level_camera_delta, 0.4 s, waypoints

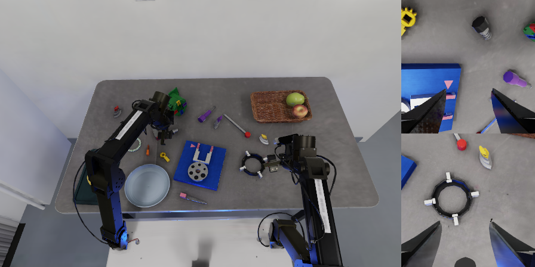R 265 769 369, -10 84 54, 98 -1 19, 49. L -148 821 545, 21 93 29, 6 -31 95, 46. Camera 986, -2 85 53, 100 3 0

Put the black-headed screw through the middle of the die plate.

R501497502502501500501 L483547532485468485499
